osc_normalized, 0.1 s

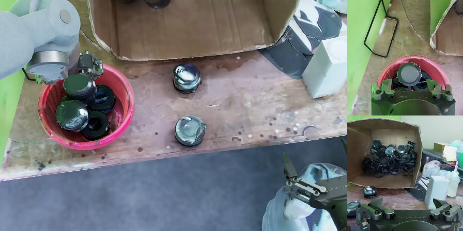R 421 -219 151, 95 12 -28, 13 -99 0, 103. L 608 196 120, 27 2 -96, 7 -100 0, 74. Camera 117 51 967, 42 -4 -90, -9 -100 0

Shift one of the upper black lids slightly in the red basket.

[0.000, 0.000, 0.000, 0.000, 0.000, 0.000, -1.00, 0.017, -0.006, -0.080, -0.003, 0.004, 0.001, -0.43]
